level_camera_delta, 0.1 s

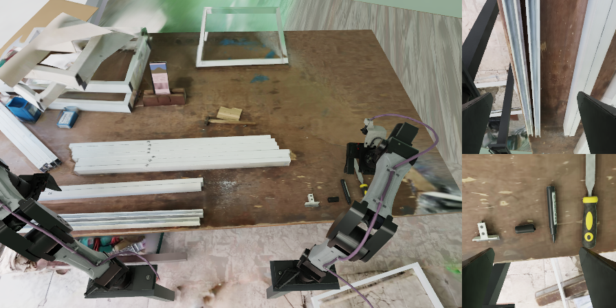R 444 782 429, 1 87 50, 100 1 -3, 86. L -578 800 314, 0 100 1, -4 -1 100, 86. Camera 978, 1 85 53, 100 -1 0

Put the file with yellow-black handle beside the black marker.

R497492500502501500501 L500500500500500500501
